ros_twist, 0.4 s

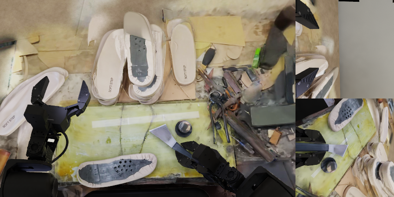R 269 -124 48, 40 51 -76, 78 -62 0, 26. L 481 230 199, 95 -14 -26, -14 -99 2, 108. Camera 151 -7 1094, 27 0 -96, -2 -100 0

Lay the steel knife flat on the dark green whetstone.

right_twist: {linear: {x: 0.031, y: -0.091, z: 0.150}, angular: {x: -0.01, y: 0.00, z: 0.13}}
right_gripper: {position: 0.005}
left_twist: {linear: {x: 0.000, y: 0.000, z: 0.000}, angular: {x: 0.00, y: 0.00, z: 0.00}}
left_gripper: {position: 0.108}
